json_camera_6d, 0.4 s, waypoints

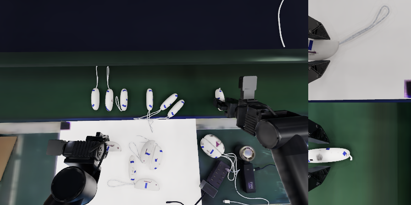R 303 -8 757, -3 -23 97, 100 -2 3, 46. L -204 183 708, -2 20 98, 6 -98 21, 41. Camera 752, 2 -20 -98
{"right": {"position": [0.303, -0.008, 0.757], "rotation": [-0.015, -0.973, -0.231, 0.999, -0.023, 0.029], "gripper": 0.046}, "left": {"position": [-0.204, 0.183, 0.708], "rotation": [-0.998, -0.060, -0.010, 0.057, -0.977, 0.205], "gripper": 0.041}}

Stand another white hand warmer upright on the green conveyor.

{"right": {"position": [0.297, 0.004, 0.710], "rotation": [-0.017, -0.975, -0.220, 0.999, -0.028, 0.046], "gripper": 0.052}, "left": {"position": [-0.204, 0.179, 0.689], "rotation": [-0.998, -0.060, -0.010, 0.057, -0.977, 0.204], "gripper": 0.030}}
